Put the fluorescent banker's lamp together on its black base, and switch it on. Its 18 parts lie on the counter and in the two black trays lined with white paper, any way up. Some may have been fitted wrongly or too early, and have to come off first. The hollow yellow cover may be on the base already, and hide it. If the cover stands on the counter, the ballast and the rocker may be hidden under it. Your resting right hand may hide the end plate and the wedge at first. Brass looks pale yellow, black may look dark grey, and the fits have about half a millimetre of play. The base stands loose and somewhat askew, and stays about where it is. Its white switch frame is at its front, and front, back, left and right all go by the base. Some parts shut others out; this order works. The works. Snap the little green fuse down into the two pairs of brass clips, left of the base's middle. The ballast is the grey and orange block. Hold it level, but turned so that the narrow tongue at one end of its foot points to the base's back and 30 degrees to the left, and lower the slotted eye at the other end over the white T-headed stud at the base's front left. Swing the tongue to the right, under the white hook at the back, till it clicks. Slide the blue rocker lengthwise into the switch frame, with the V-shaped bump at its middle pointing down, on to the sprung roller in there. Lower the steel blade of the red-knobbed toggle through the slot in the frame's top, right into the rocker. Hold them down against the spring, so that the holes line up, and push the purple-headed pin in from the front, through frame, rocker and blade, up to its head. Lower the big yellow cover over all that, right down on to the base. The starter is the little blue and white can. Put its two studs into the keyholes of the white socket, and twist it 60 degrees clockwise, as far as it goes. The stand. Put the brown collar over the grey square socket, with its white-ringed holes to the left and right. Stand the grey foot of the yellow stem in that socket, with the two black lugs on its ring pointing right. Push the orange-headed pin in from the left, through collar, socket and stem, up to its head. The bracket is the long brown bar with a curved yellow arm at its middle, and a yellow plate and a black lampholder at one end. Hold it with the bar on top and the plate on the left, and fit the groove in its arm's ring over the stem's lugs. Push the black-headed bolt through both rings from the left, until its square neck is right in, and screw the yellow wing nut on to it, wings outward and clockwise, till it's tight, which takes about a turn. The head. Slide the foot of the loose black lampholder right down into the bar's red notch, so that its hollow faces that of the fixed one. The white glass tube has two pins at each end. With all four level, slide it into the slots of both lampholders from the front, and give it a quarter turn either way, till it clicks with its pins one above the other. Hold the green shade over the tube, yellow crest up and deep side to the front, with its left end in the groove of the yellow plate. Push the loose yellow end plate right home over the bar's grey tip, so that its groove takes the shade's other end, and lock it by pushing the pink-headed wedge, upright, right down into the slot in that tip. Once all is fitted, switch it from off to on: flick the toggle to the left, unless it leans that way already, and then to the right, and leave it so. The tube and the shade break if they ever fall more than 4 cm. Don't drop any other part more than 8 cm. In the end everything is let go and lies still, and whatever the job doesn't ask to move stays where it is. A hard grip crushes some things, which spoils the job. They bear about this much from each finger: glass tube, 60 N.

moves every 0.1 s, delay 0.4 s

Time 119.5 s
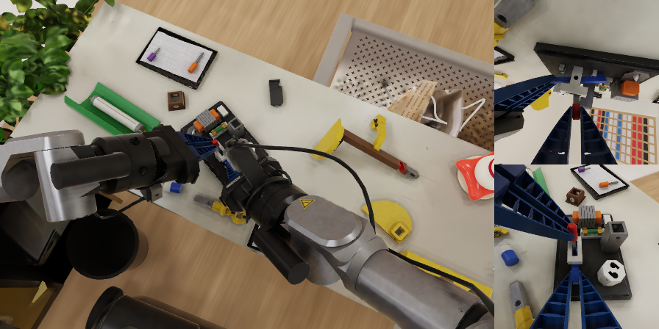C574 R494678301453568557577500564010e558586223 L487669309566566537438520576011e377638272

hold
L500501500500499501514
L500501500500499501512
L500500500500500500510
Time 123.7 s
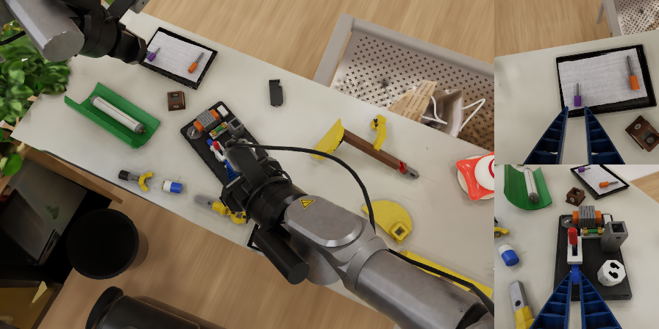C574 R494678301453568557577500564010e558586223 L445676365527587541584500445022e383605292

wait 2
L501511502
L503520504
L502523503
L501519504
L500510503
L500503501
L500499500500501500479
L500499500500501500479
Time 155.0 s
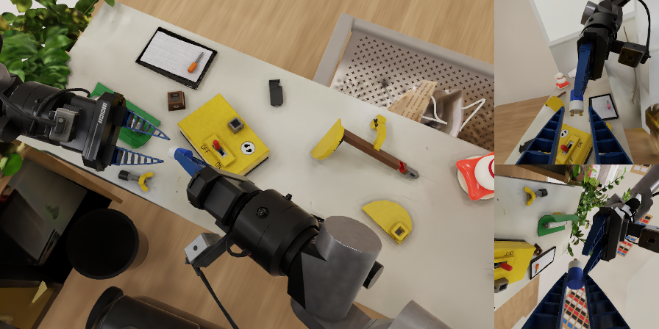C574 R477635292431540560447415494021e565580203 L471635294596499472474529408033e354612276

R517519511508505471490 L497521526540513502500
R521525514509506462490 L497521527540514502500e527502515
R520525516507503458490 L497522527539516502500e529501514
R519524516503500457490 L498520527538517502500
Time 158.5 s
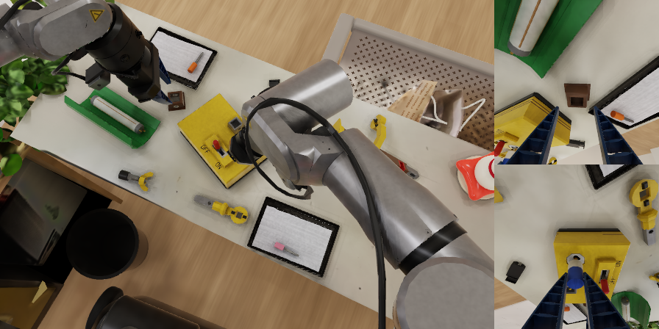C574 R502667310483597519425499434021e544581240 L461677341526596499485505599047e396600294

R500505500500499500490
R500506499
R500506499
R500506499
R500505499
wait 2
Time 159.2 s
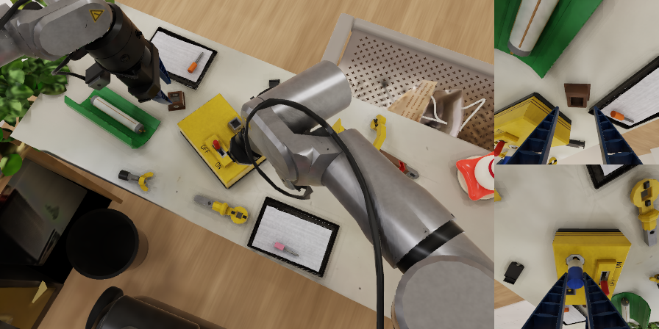C574 R502668310483597519425500433021e544581240 L461677341526596499485505599047e396600294

hold
R500501500501508500490
R500501500501516501490
R501500499501520500490
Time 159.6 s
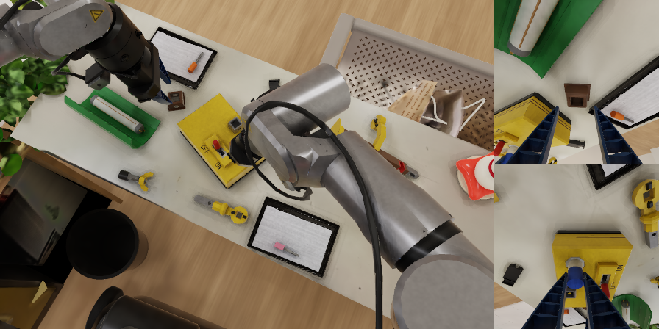C574 R502669309483597519425500433021e544581240 L461677341526596499485505599047e396600294

R501500499500522500490
R500501499500522499490
R501501500500523499490
R501500500500523499490e496501504
R502500500500523499490e496503505
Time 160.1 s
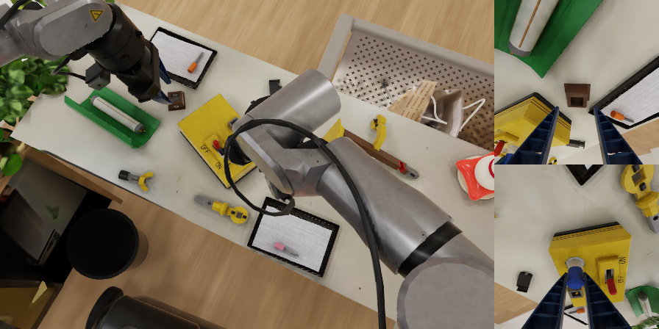C574 R502669310488596524409499458021e544580240 L461677341526596499485505599047e396600294

R501501500500523499490
R501501500500523499490
R501500499500523499490
R501500499500523499490
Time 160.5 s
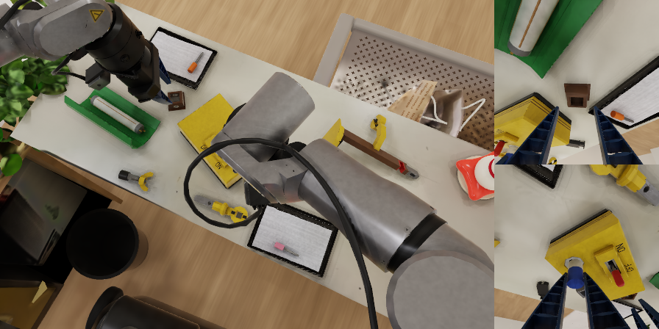C574 R502669310497596527400499493021e542578241 L461677341526596499485505599047e396600294

R501500500500519499490
R500500500499515500490e493505506
R500501500499508500490e497506503
hold
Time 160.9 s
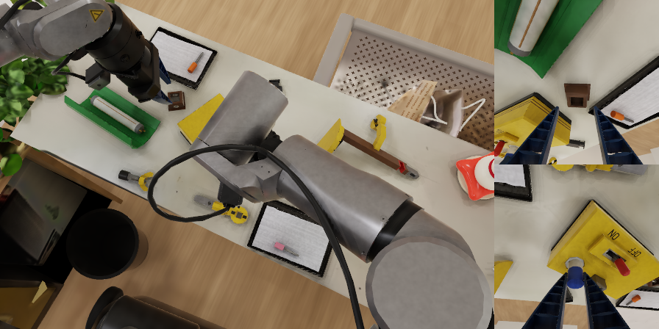C574 R502669310507596526404500528021e539578244 L461677341526596499485505599047e396600294

hold
hold
R500500500500500500514
R500500500500500500512
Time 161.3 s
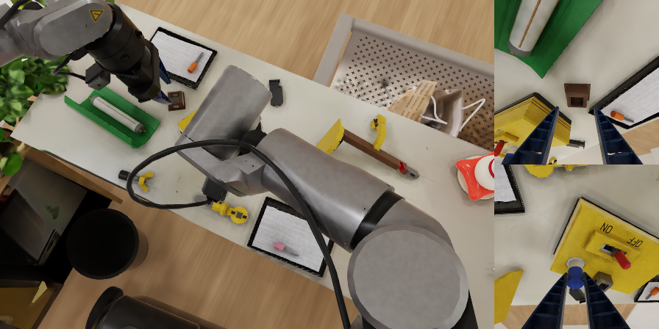C574 R503669309511596524408500540021e536579246 L461677341526596499485505599047e396600294

R500500500500500500510
hold
hold
hold
hold
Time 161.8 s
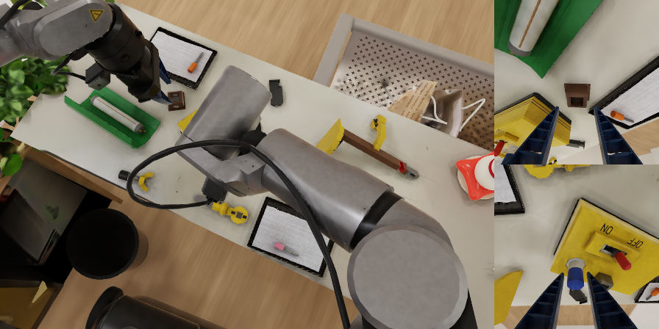C574 R503670309511597524408500540031e536579246 L461677341526596499485505599047e396600294

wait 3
L503510500
L505521500
L505524499
L503521499
L502512500
L500505499
L499501500500500500460
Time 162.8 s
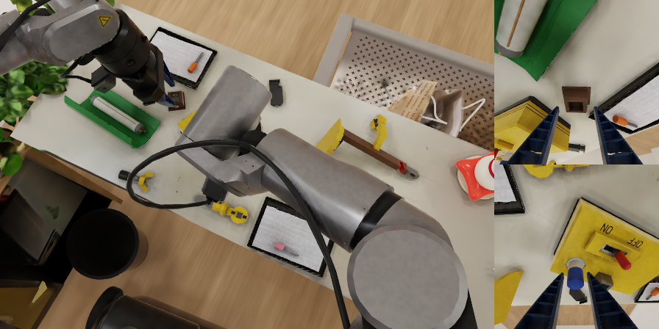C574 R503670309511597524408500540031e536579246 L462683341526596499486505599047e398602293

L499501500500500499460
L499501500500500500467
L499501500500500500468
L499501500500500500468
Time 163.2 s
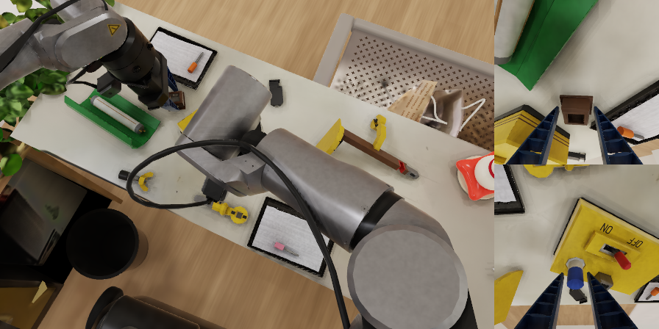C574 R503670309511597524408500540031e536579246 L463685341526596499486505599034e400604293

hold
hold
hold
hold
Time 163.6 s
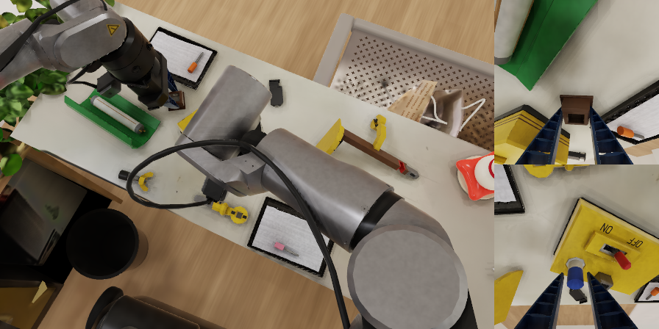C574 R503670309511597524408500540031e537578245 L463685341527596499486505599033e400604293

hold
R498489497
R497477494
R498475495500505505500
R501480496499510509500
R507490497496519516500 L501487499
R510496498494526522500 L502474499
R514500499493532527500 L513452496500496501490
R513500500492533529500 L523439492500492501490
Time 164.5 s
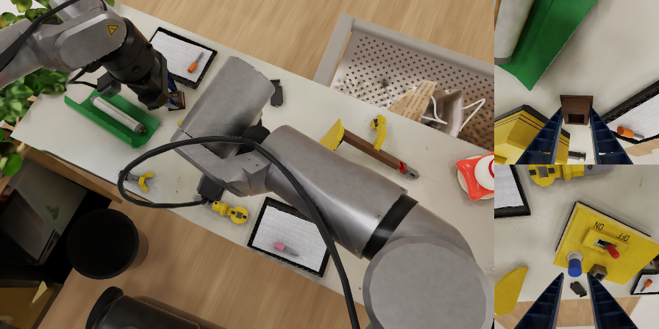C574 R502661307506597522411496545031e539576243 L463685341527596499486505599033e399603293

R515501500492534529500 L531445489501491501490
R515501499492534529500 L532458488501490501490
R516501499492534529500e522527474 L542478479502486501490
R516502499492534529500e521528472 L550491473503481502490
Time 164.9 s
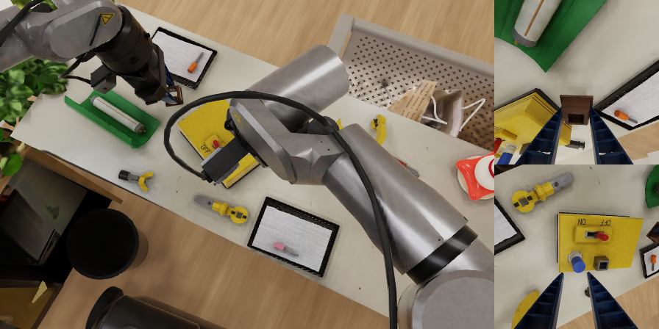C574 R505660306478596515442475578031e547580236 L466671339524597499479506598033e400597294

R514502498492534529500 L552506467504481501490
R516502498491533529500 L550512467505480499490
R515502498492530527500 L535512473504486499490
R515504498493528524500 L524507481503492499490
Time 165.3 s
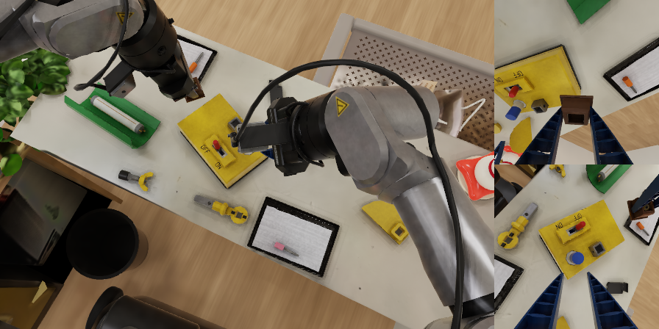C574 R510658307448582522497472596031e556588227 L481661332521598506455504589033e408591293

R510503497494520517500 L511502493502496499490
R506503496496513511500 L506499496e504492498
R502501499498507506500 L502497500e502491499
R501502498499502502500 L501496501
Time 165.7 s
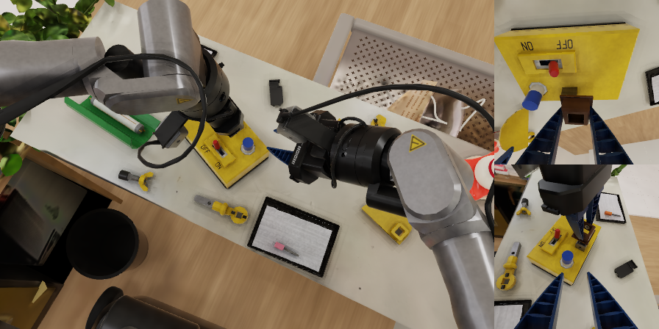C574 R515658307433562541547492588031e562595216 L495666322519597516436500577033e418591291

L501497500
L502497499
L501498500
L501498500
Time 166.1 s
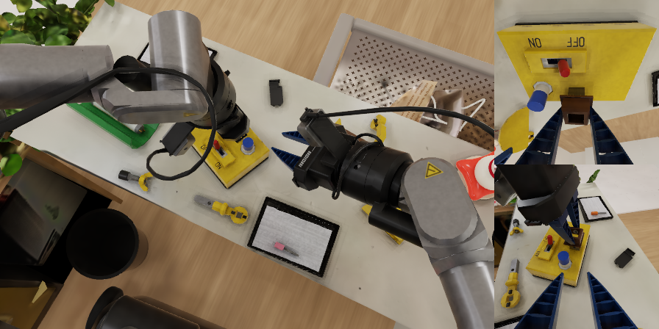C574 R516658307433557547557500582031e563597211 L496667321519597517436499577033e419590291

hold
hold
hold
hold
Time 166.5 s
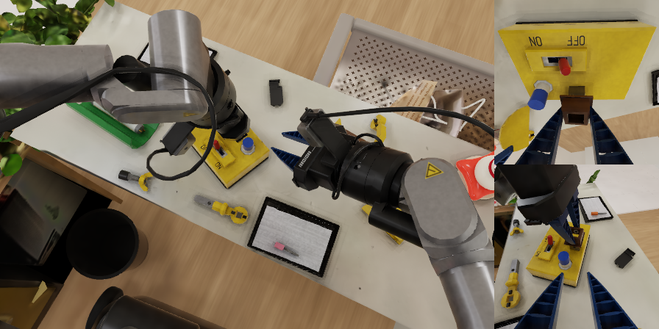C574 R516658307432557547557500582031e563597211 L497666321520597517436500577033e419589291

L500505501497501498490
L501510502495502496490
L499511502496500497490
L499508500
L501504500
L500502500
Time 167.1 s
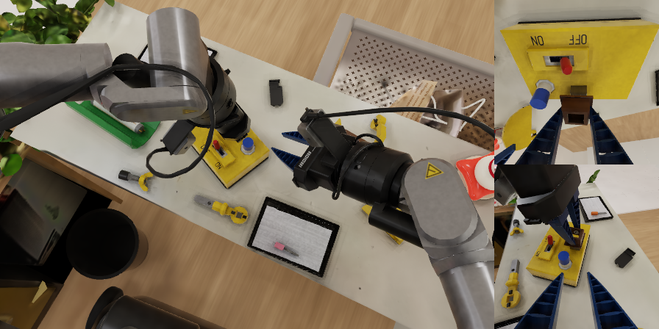C574 R516659306432557547557500582031e563597211 L497667321523596514437504578033e419590291

hold
hold
L500506499
L500511499
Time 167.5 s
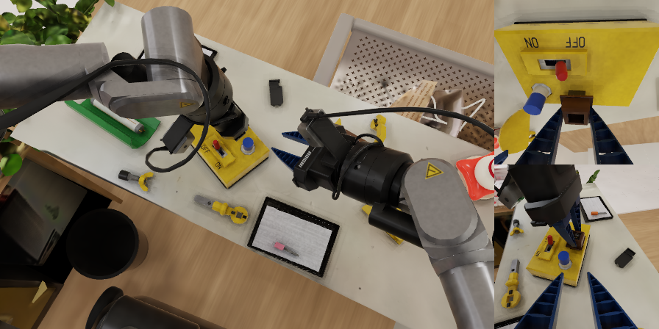C574 R516659306432557547557500582031e563597211 L497669322524596512437506577033e418592291

L500512499
L500509499
L500505500
L500503500
hold
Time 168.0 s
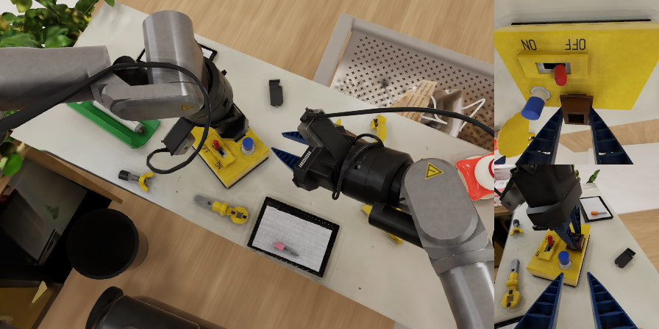C574 R516659306432557547557500582031e563597211 L497672322524596512437506577033e418593291

hold
hold
L500501499500501500514
L500501499500501500512
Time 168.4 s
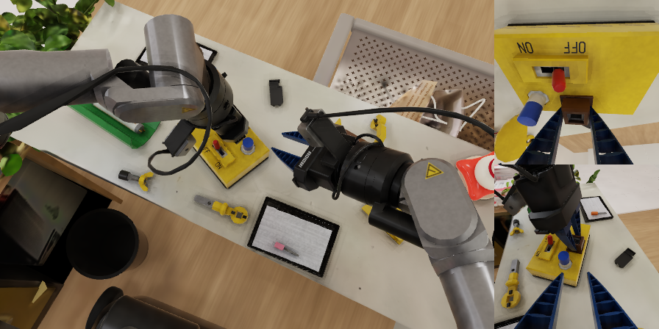C574 R516659306432557547557500582031e563597211 L497673322524596512437506577033e418594291

L500501500500500500510
hold
hold
hold
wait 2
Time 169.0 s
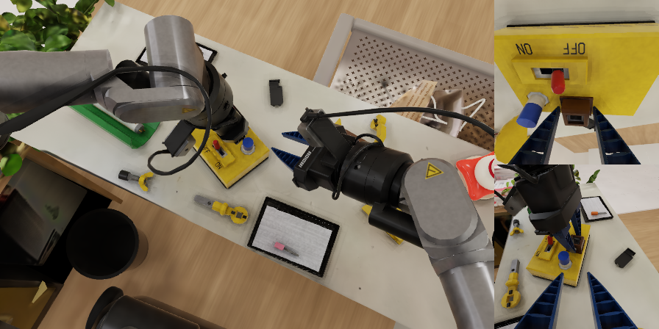C574 R516658306432557547557500582031e563597211 L497673322524596512437506578044e417593291

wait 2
L497489499
L494477497
L493473500499494499500
L493476502498489498500
L492486508496478496482
L492492512494468494482
L490497515493463493489
L489500516492461493500
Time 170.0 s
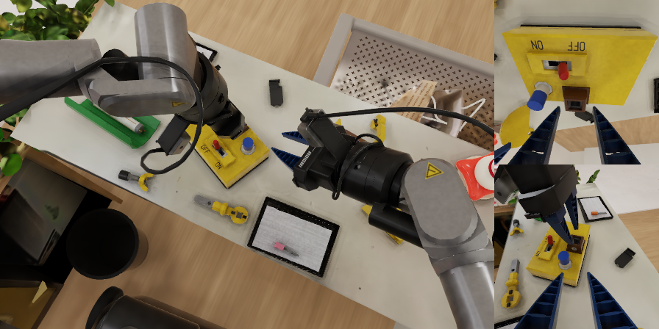C574 R516658306432557547557500582031e563597211 L494665321524596513431507572044e415590292

L489502516492461492500
L490502517492460492500
R494507489497496495517 L489502517492460492500
R488514478495491490517 L489503517492461491500e493510502
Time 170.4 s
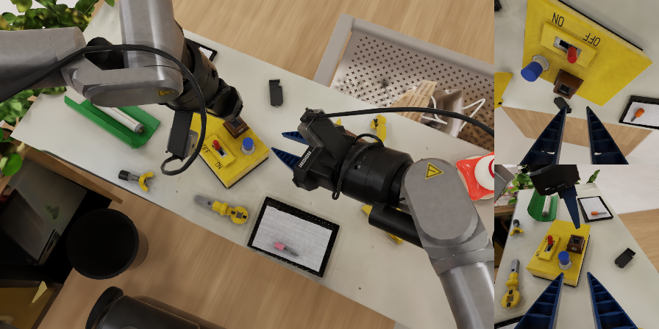C574 R516658306432557547557500582031e563597211 L490663327525595516406521526026e411588293

R478523462492484483510 L488504517492461490500e492511502
R472531451490480477500 L487506516491460491500
R470530449490478477500 L489505517492460491500
R471527452490479479500 L489505517492460490500
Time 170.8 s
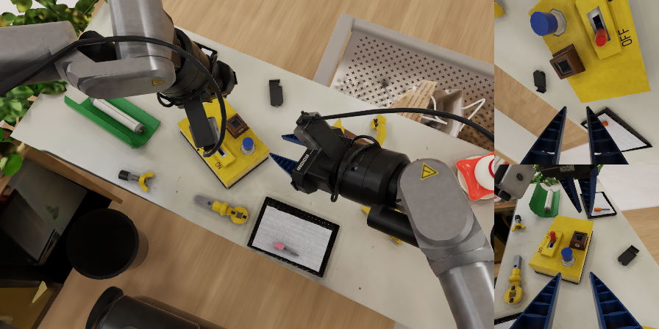C574 R515662302434563541552499586046e563595212 L486663334527594521412533467026e409590293

R478519465493485485500e494499515 L489507516492461489500
R483512476496489490500e495504511 L488507518492460490500
R492506489498495496500 L488508518492460490500
R495502496 L490508516493461489500e498513499
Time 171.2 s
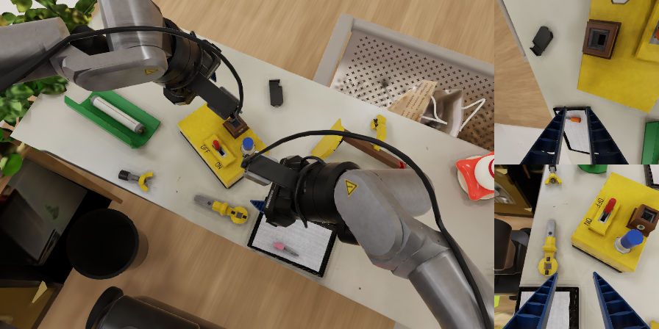C574 R505674282451586513527500596047e562589215 L482665340526593526452536420026e407593294

L489509516493461489500e497515499
L489511514492461488500
L489511515492461488500
L489512516493461488500
